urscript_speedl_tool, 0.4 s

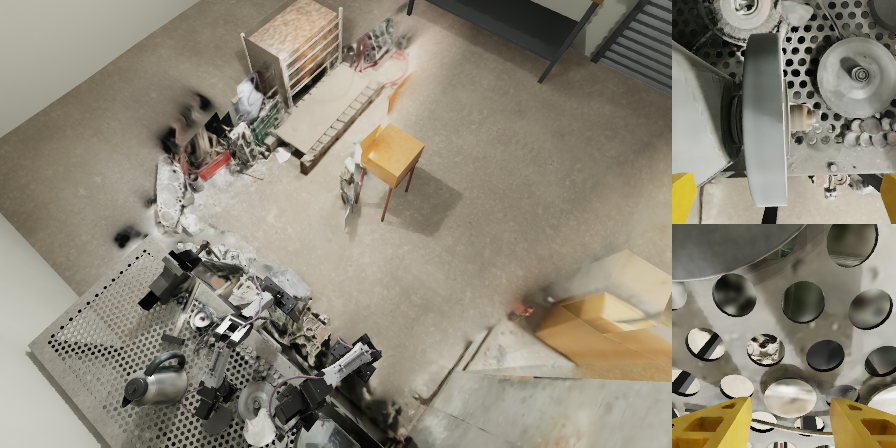R -465 1622 -70, 0 100 0, -84 0 54, 39. L -145 1327 -133, -31 88 -35, -76 0 66, 94. Camera 1639, 0 92 40, 100 0 0

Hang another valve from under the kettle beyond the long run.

speedl(in_tool([0.002, -0.001, 0.019, 0.00, 0.00, 0.00]), a=5) # right
rq_move(151) # right
speedl(in_tool([0.000, 0.000, 0.000, 0.00, 0.00, 0.00]), a=5) # left
rq_move(0) # left
